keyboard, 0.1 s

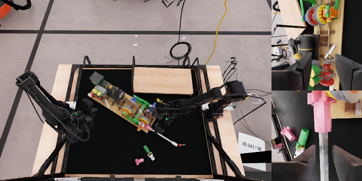R 111 982 182, -52 70 -49, 39 70 60, 22. L -222 827 249, 58 69 44, -38 71 -60, 29. Camera 1043, -1 91 41, 100 1 0

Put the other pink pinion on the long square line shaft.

R> x1 L> x1
